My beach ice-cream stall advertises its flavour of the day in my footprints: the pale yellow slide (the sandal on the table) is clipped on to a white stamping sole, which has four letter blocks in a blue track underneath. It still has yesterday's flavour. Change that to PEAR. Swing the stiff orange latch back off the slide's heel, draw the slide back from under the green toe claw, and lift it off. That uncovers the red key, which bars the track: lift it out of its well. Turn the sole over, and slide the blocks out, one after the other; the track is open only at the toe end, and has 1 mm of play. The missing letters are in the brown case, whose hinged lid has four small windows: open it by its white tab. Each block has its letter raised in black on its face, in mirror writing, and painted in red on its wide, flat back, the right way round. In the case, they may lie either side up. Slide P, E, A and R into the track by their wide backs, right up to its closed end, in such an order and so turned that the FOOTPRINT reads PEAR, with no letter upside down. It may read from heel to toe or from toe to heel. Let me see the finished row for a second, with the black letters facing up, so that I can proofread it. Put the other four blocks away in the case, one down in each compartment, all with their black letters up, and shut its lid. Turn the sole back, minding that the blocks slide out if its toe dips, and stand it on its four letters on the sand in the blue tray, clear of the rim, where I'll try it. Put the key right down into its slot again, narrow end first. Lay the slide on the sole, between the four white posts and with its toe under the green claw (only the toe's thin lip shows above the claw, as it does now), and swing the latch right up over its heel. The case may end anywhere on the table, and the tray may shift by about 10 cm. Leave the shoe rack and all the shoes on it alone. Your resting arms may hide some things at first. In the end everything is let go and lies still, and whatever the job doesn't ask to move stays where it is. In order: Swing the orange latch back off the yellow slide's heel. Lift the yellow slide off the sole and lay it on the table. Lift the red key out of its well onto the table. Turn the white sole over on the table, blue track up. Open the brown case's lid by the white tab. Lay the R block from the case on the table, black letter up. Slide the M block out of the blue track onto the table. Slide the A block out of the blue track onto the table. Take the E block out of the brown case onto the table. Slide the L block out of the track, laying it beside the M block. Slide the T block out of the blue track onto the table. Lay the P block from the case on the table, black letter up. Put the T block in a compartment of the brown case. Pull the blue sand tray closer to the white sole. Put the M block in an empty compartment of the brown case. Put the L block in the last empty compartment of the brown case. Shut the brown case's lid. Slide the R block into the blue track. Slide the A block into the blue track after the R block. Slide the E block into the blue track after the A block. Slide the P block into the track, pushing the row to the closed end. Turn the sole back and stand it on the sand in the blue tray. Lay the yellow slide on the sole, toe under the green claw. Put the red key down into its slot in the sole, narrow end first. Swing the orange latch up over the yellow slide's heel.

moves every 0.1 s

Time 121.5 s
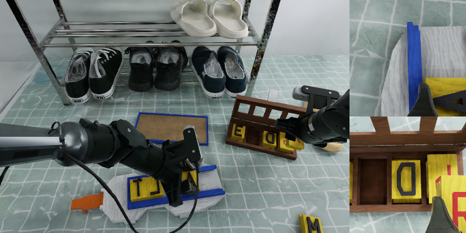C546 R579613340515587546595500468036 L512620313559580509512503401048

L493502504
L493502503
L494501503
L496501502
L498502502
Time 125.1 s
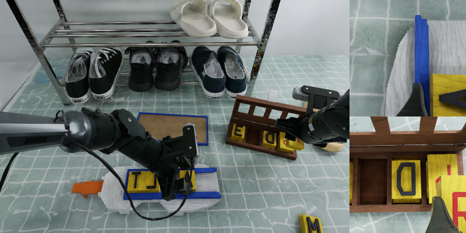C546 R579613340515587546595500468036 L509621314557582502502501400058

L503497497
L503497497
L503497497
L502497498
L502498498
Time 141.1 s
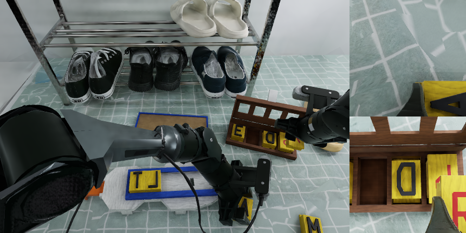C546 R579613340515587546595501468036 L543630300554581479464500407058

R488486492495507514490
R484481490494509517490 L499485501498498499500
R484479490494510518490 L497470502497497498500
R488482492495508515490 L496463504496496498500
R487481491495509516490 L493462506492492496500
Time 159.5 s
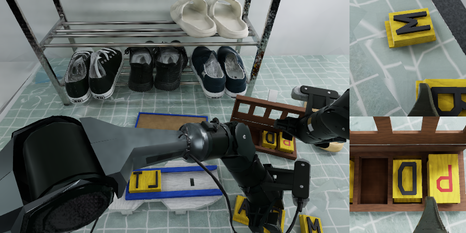C546 R579613340516587547595500469047 L555621292553579469455495411047

L504515499507505502490
L502513500505503501490
L501511501503501501490
L500510502
L499510501
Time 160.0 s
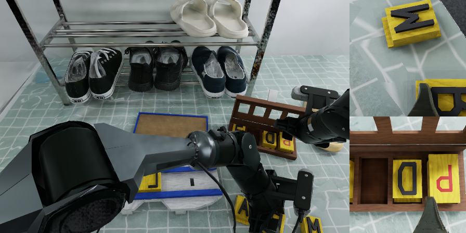C546 R579613340516587547595500469047 L556627291551581471452499412047

L499510501
L498509500
L498508499
L498506499
L498504499
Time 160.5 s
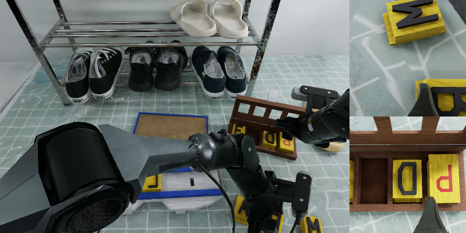C546 R579613340516587547595500469047 L556628292551582472451501413047

L498504498
L498503498
L498503498
L498502499
hold
hold
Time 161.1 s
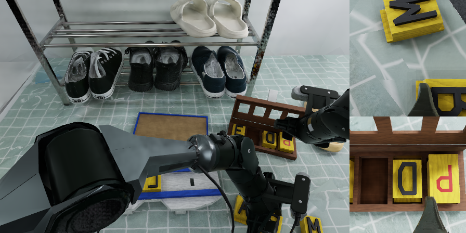C546 R579613340516587547595500469047 L556629291550582472451500413047

hold
hold
R499500500500500500491 L500500500500500500514
R500500500500500500491 L500500500500500500512
R500500500500500500495 L500499500500500500508
hold
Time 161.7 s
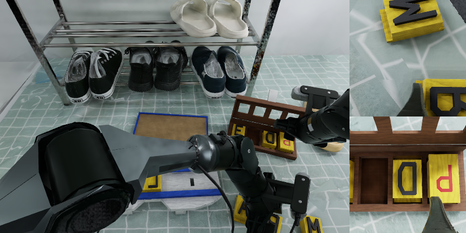C546 R579613340516587547595500469039 L556629291550582472451500413058

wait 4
L499487502
L498475504
L491472511501498500500
L483474517501498500500
L473480523501496500500
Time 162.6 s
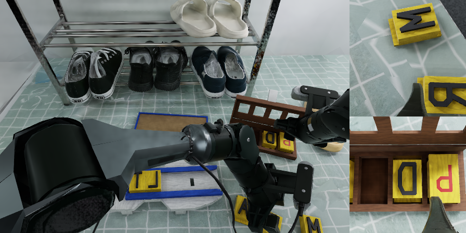C546 R579613340516587547595500469039 L554621294552581474454501411058

L465486528500494501500
L462489528500494502500
L461489525500495502500
L461489523500495501500
L460489521500495501500
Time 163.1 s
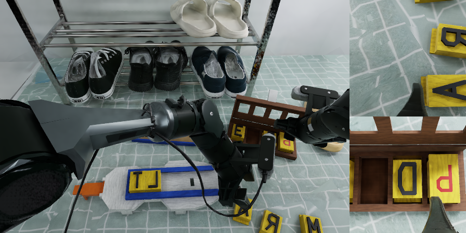C546 R579613340516587547595500469039 L540616305553582479463500407058

L458490519500495501500
L457490517500494501500
L458491515500494500500
L457492513499493500500
L457493511499493500500
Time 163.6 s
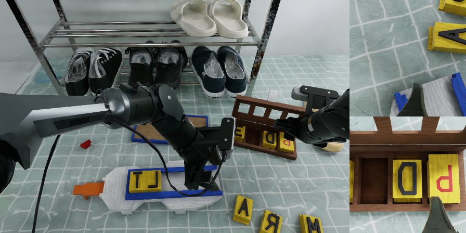C546 R579613340516587547595500469039 L523613312554583485474500404058

L456493509499493500500
R486502506 L456495507499493499500
R472504511 L456496506499493499500
R462505515 L457498505499493499500
R473504509 L470498502500496500500
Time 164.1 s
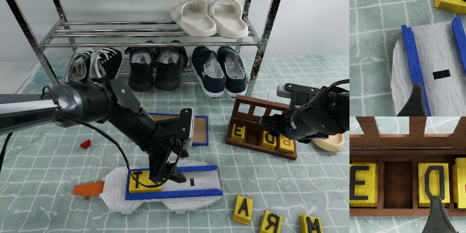C546 R570615345514587548595501470039 L505611317556583491485500401058

R474504509 L470499499500495499500
R471505510 L466500497500494499500
R468505512 L462501497499493499500
R474504509 L470501498500495499500
R479503507499501500500 L477501496500496499500
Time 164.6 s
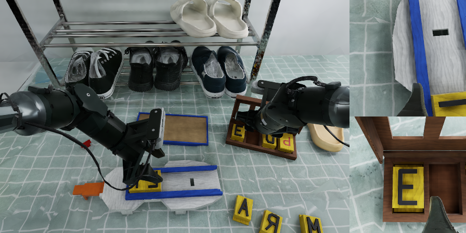C546 R557616350514587548595501470039 L492612316556583497495500400058

R482503505 L481501494500496499500
R484503505 L483501494499497499500
R487503503 L485501496500497499500
R489502502 L488500497
R491502501 L490500497500498499500
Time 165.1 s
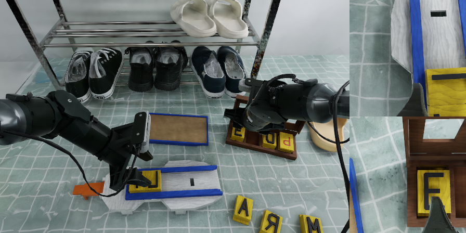C546 R552617353514587548595502470039 L486612315557582500499500400058

R493501500 L491500497
R493501500 L492500497500498499500
R493501500 L492500497
R494501500 L492500497
R497501499 L495500498
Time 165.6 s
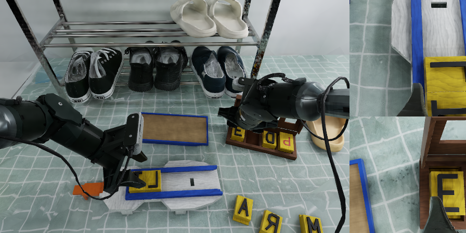C546 R548618355514587548595502470039 L483613314557582502502501400058

R499501498 L497499498
R500501497 L499499498
R500501496 L499499498
R501501496 L499499498
R501501497 L499499498
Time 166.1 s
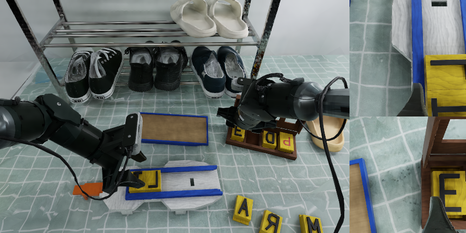C546 R548618355514587548595501470039 L483613314557582502502501400058

R501500497 L499499498
R500500498
hold
hold
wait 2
R502506507 L509506500500499500500
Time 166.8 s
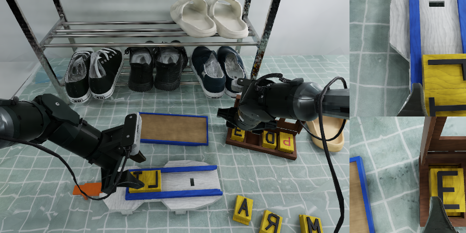C546 R548618354515587547595500469039 L483612314558582501502500400058

R503511513 L517510500
R503514516 L520513501499498500500
R505512515 L517513501
R504510512 L512514502
R503509509 L508514502
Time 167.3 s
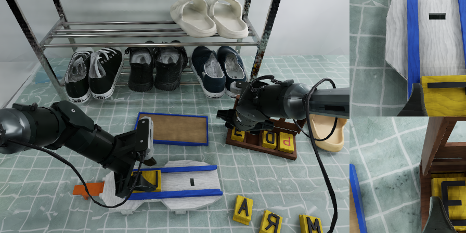C546 R549624358516588545595500468039 L489616313559581501503500400058

R502507507 L505512502
R502506505 L503512502
R502506504 L502512501
R503507503 L501512501
R503509502 L501509501
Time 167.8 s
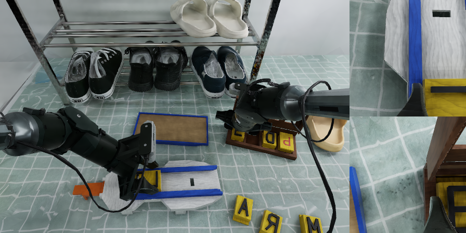C546 R548626359515587546595500468039 L490619313559581502504499400058

R503511502 L501506501
R503509501 L501505501
R504506501 L501505501
R503504501 L501505501
R503503501 L500504501
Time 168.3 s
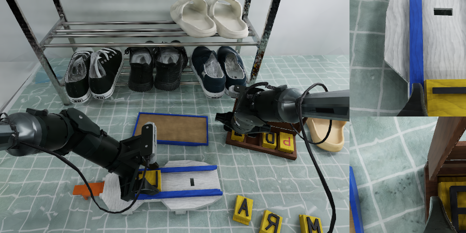C546 R549627359515587546595500468039 L490620314558581502504499400058

R504503501 L500502501
R503503501
R503503501
R503502500
R502502499
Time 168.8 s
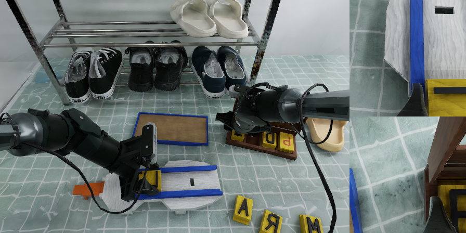C546 R549627360515587547595501469039 L490620314558582502504499400058

R502502499
R502502499
R502502499
R502502499
R501502499
R501502499
R501501499
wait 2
R501501499
hold
R501501499500501500495 L500500500501500500495
R501501499500501500495 L500500500501500500495
R500501499500501500495 L500500500500500500495
R499501499500501500495 L500500499500500500495
